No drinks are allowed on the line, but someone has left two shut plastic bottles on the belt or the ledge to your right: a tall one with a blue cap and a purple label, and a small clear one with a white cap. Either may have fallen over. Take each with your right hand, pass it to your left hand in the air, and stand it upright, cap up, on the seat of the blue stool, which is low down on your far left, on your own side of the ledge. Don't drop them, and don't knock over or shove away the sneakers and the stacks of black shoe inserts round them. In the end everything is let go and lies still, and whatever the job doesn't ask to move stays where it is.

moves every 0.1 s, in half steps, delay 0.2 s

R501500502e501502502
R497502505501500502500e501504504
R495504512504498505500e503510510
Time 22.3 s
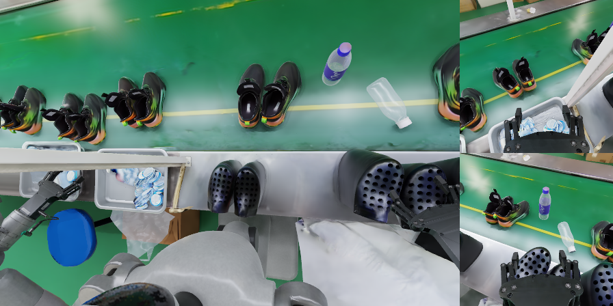C575 R559627239470557577593499536071e557637126 L347629242531559575592501461071e342632129

R493506519504496507500e507516515
R489506526505496509500e508518520
R485506534507494510500e510522526
R482508537508492512500e511526530
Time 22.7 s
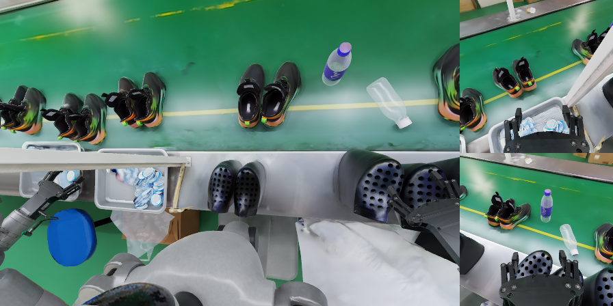C575 R558629242467555577593502538071e558639128 L347629242531559575592501461071e342632129

R480508542509492514500e513528536
R475508548507492515500e515528541
R469506554507490515500e517526547
R462504558509488514500e518526551
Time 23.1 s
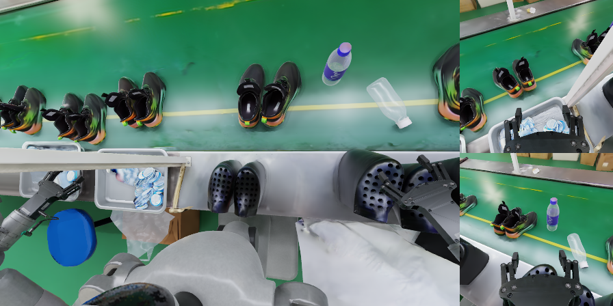C575 R554631249459548578590508543071e560644134 L347629242531559575592501461071e342632129

R458504561508488512500e517524553
R453504563506488513500e516522558
R447502565505486511500e517518562
R445500565505486509500e518514564
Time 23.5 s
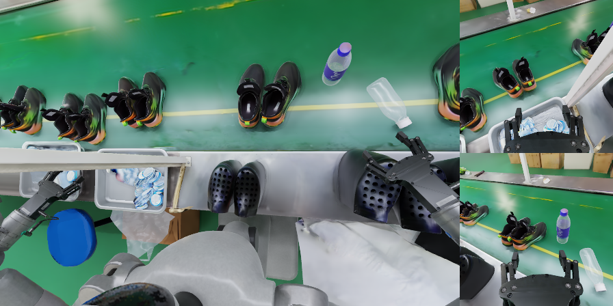C575 R547632261449540576586514550071e563649144 L347629242531559575592501461071e342632129

R441500566505488509500e516508564
R439500565502488508500e516502564
R437502561501488504500e516496566
R439500559500490500500e516490564
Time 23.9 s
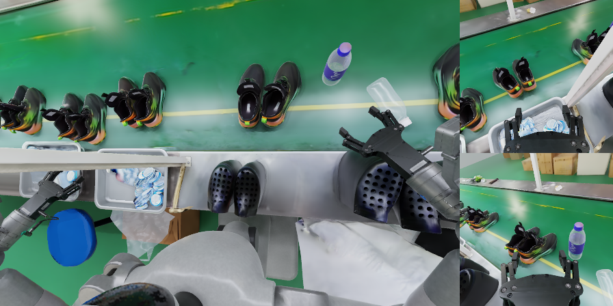C575 R535633275440534572580519557071e567651157 L347629242531559575592501461071e342632129

R443502558499492498500e515486562
R448504554499494496500e514480558
R453508552498494494500e513474555
R461512550498496492500e514470550
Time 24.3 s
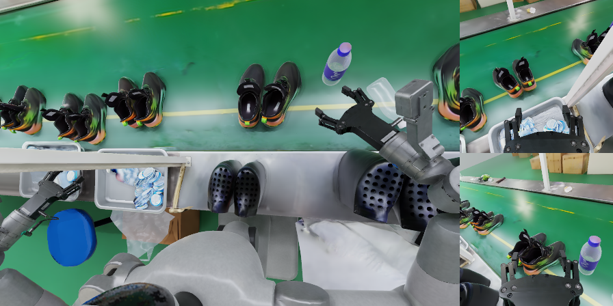C575 R523634287435534568576520562071e570649169 L347629242531559575592501461071e342632129

R469514547495500491500e512466546
R478516544495504489500e511464541
R490516541496506487500e511462534
R501518537496506487500e509460529
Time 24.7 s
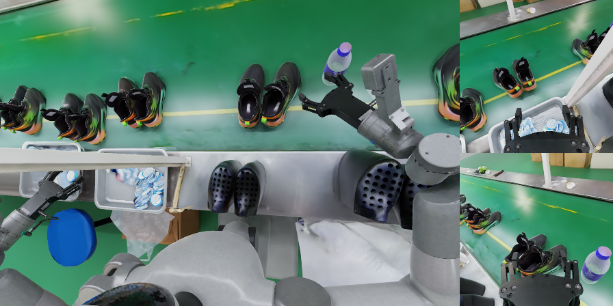C575 R516638295436539566576518563071e572644178 L347629242531559575592501461071e342632129

R513520536495508485500e509460522
R525520534495512485500e508462519
R533518532496514487500e508462512
R541520529496514487500e506464506
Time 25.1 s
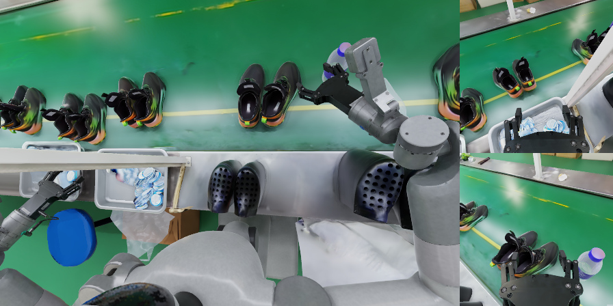C575 R516643304445549568581512557071e574635184 L347629242531559575592501461071e342632129

R548518525496516487500e506466505
R551516522498516488500e506468500
R553514517498516488500e505472496
R557514514497516490500e505476496
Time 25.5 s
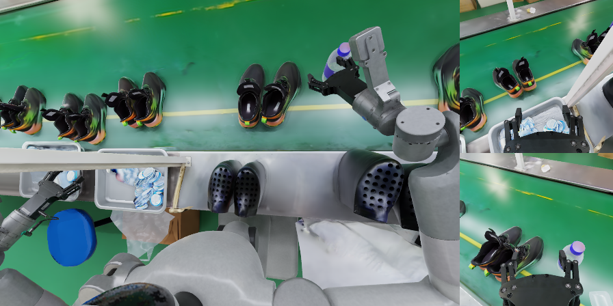C575 R523648309456555571587507549071e575629186 L347629242531559575592501461071e342632129

R555512510497516490500e503478495
R553510509498516492500e503480495
R546508507498512494500e503484495
R541506504498510494500e503486495
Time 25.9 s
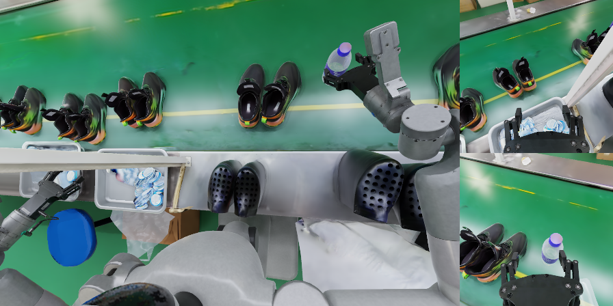C575 R536652312469560574593501538071e576624185 L347629242531559575592501461071e342632129

R534504502499510496500e501490496
R526500502499508496500e501492496
R517500501e501496497
R507498502e501498497
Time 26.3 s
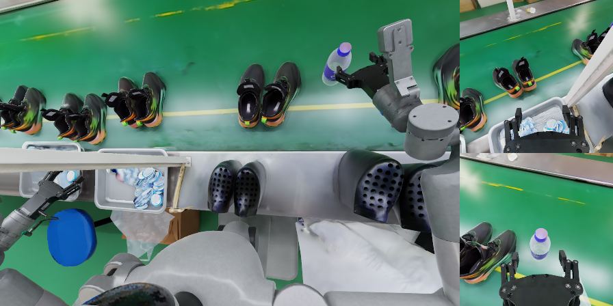C575 R542653313476561575595499531071e577621184 L347629242531559575592501461071e342632129

R504498501
hold
hold
hold
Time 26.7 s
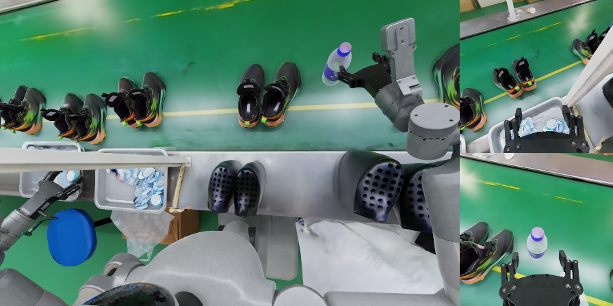C575 R544653313478562575595498530071e577621184 L347629242531559575592501461071e342632129

hold
R498510513499498503500
R494522527
R486538542494496502500
R483544552492494502500
R482540550497496503487
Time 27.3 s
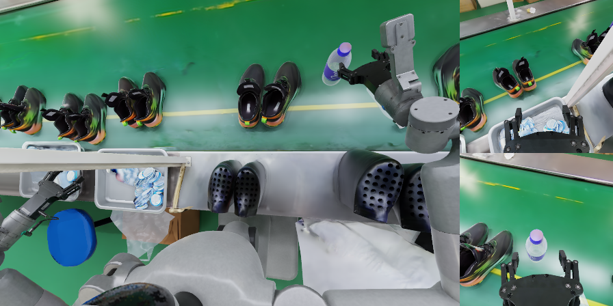C575 R544655315477562575595498530071e576622186 L347629242531559575592501461071e342632129

R484536543499500503487
R485532534500500500491
R487528531
R492518521
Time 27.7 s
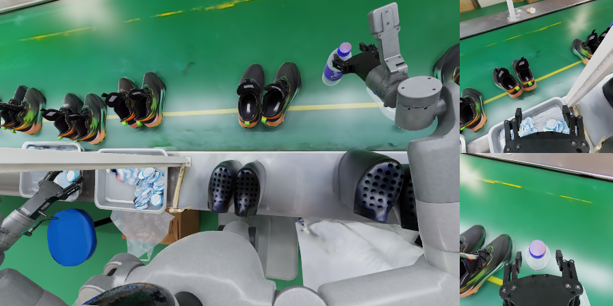C575 R541664326475564572595501533060e572628197 L347629242531559575592501461071e342632129

R492512513
R496504508500500500460
R497502503500500500460
R498500501500500500460
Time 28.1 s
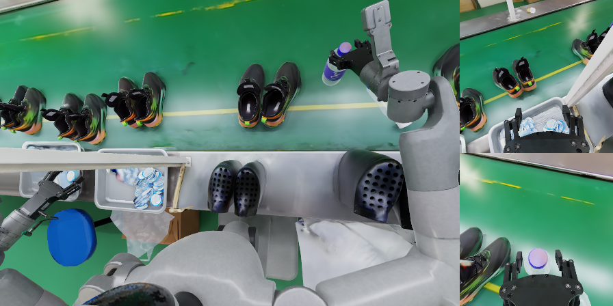C575 R540667329475564573595500533052e571630201 L347629242531559575592501461071e342632129

R498502501500500500469
R498500501500500500469
R498500501500500500469
hold
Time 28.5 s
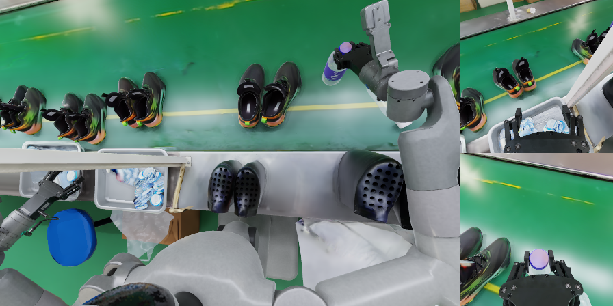C575 R540667330475564573595500533033e571630201 L347629242531559575592501461071e342632129

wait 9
R500490500 L504502505500502500500
R500480500 L507504510500504500500
R500446500 L518506524502512499500
R499414503503496501490 L524508537503516497500e481484520
R500370506504488501490 L531512545503518497500e473484529
R504350507506484500490 L534520548501520497500
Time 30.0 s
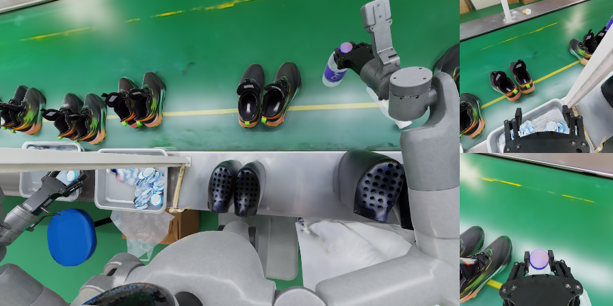C575 R540666329475566571595501533032e570629202 L349630245534558574591501458071e340632131

R487340506507480502490 L539516551503522497500
R471346503507478502490 L539514551505522496500
R441360499509474501490 L539514551505520496500
R420374493509472501490 L539514551503520497500
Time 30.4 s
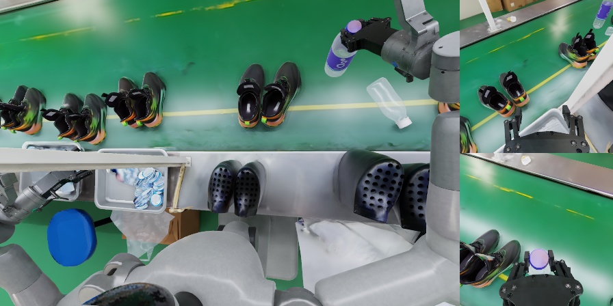C575 R537637328465565567589501546032e569619207 L356633256547555569582501443071e334629139

R393402487507470502490e479448527 L541512550503520497500
R383418486509472503490e479456526 L541512550503518495500e477492560
R376436484509472501490 L540514548503518495500e480492558
R371442482509470501490 L541510550505518496500
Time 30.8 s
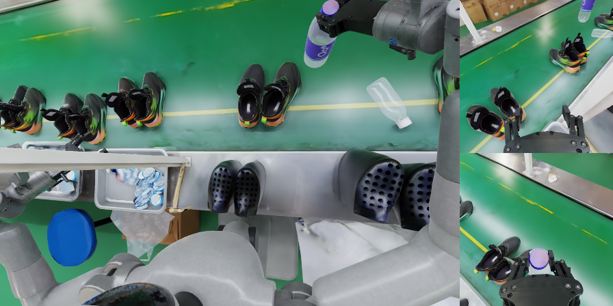C575 R521618327452563561579501561032e565610213 L364635264556552564575501433071e329626148

R365456477507470502490 L543510550505518494500
R364466473505470503490 L544512547503518495500
R366484466504472501490e469480528 L545514543503516495500
R365496462504472499490e468482527 L549514541503518495500
